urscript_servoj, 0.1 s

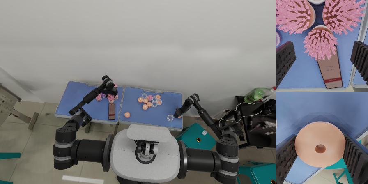R joints -60 57 51 -102 44 104 3, 427 -326 25, 1 0 -100, 62 -79 0, 50. L joints -122 -76 135 -97 -34 109 -45, 538 325 100, 0 0 -100, -7 -100 0, 66. Camera -91 36 1301, 50 3 -87, 8 -100 1
servoj([-1.0514, 0.9989, 0.8837, -1.7869, 0.7655, 1.8084, 0.0444]) # right
rq_move(96) # right
servoj([-2.1298, -1.3193, 2.3628, -1.6948, -0.5897, 1.9003, -0.7916]) # left
rq_move(45) # left

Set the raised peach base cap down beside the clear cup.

servoj([-1.0695, 1.0016, 0.8787, -1.7678, 0.7543, 1.7828, 0.0320]) # right
rq_move(113) # right
